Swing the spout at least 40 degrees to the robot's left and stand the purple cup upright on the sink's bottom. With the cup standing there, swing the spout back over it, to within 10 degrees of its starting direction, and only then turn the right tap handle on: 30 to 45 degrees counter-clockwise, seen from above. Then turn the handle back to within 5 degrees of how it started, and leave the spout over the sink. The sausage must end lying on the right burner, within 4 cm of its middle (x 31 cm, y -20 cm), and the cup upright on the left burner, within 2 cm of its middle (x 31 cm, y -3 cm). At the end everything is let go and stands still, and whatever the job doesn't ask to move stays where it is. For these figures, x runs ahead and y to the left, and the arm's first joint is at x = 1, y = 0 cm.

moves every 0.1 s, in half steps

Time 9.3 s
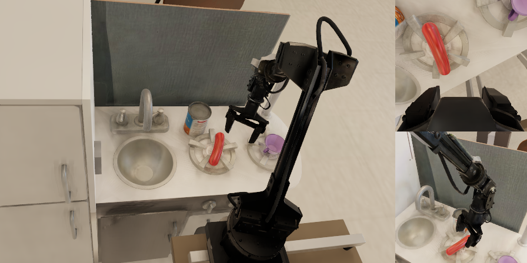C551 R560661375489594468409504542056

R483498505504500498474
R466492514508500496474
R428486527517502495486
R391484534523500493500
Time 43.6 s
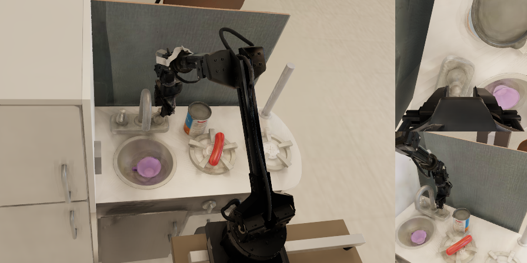C551 R514672399500600498451502587034

R550442479502472501514
R573466469503458500514
R594484462500454500508
R603490459500452500500
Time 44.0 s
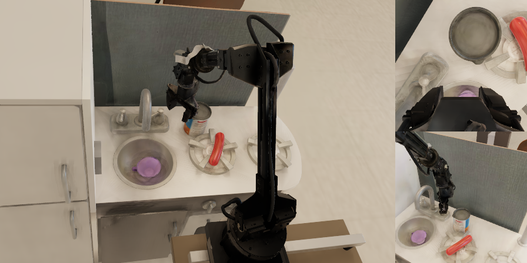C551 R526666390500600497423502564048

R603504459502454501500
R601518460500454500500
R595530460500458500500
R589536461500462500500
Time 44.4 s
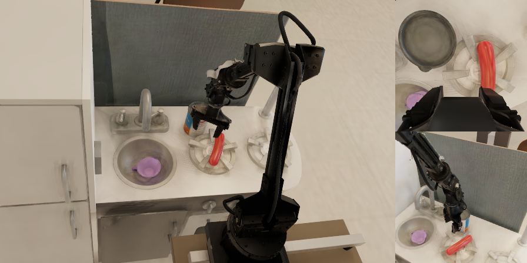C551 R544670382500600498405501530048

R566528471500476500500
R545518482499488502500
R525510491
R512504497
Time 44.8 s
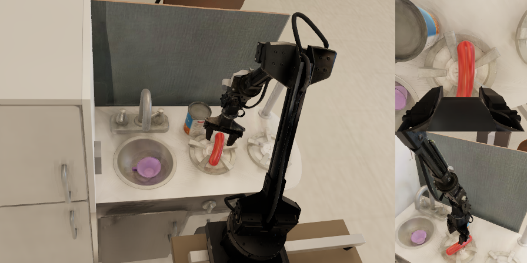C551 R551673379500600499402500520048

R506502499
R504500501
R504500498
R504500501
R504500501
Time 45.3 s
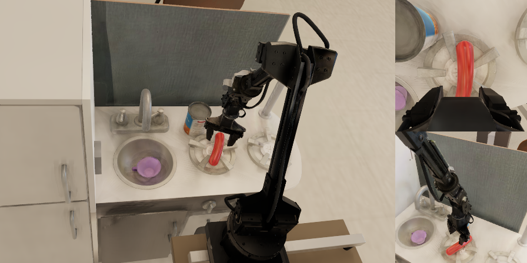C551 R551673379500600499402500520048

hold
hold
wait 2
R502514504
R502532507500496500500
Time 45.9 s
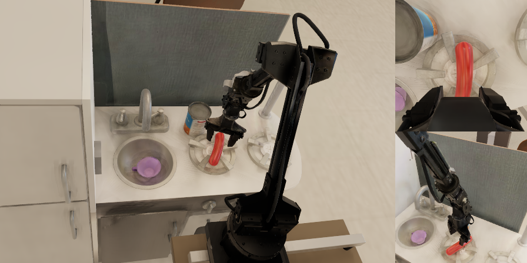C551 R551674379499600499402500520048

R502544504
R503546510
R502538507
R502528501
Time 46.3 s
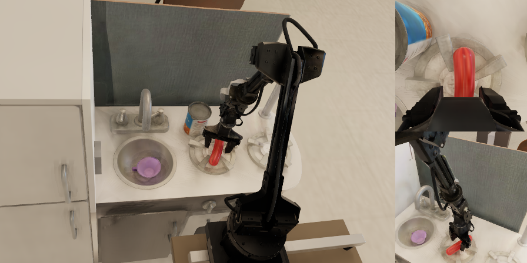C551 R552682380499600498402500519048

R500516503
R501510506
R499506504501498498468
R500502503500498500468
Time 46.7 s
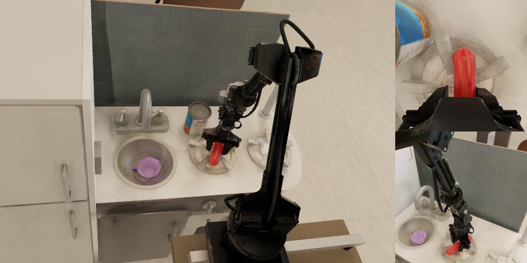C551 R552684380499600498402500519030

R500500503500498500481
R498500506501498498492
R498500503501498498493
R496500505502498501493
R502478501
R505454504
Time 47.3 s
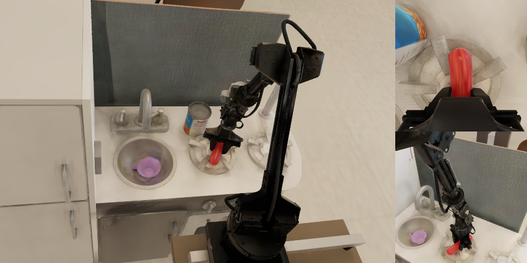C551 R553683380499600498402500519024

R516448502
R525446504
R518470499
R511488499
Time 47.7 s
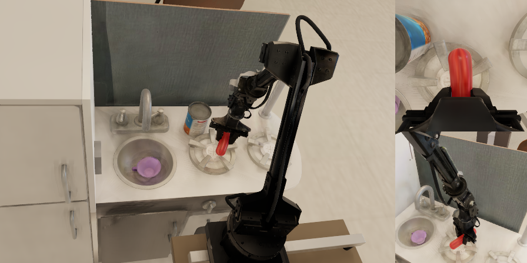C551 R555675382499600500402499518024

R504498495
R504498495
R504498495
R504498495
R501498496
hold
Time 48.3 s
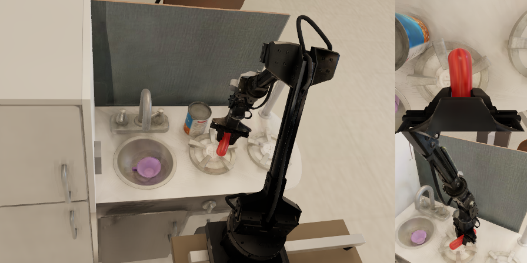C551 R555675381499600499402499518024

hold
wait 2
R518500504
R535498507
R577496515501506498490
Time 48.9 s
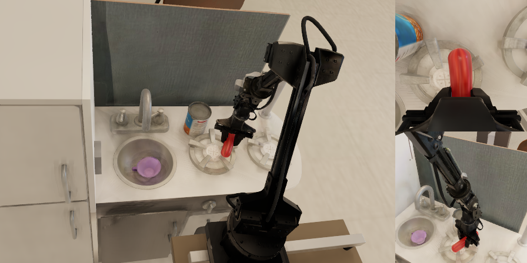C551 R560674382499600498401499517024

R609496520501506498490
R632496523501508498490
R641498522500510500490
R616508515500508500490
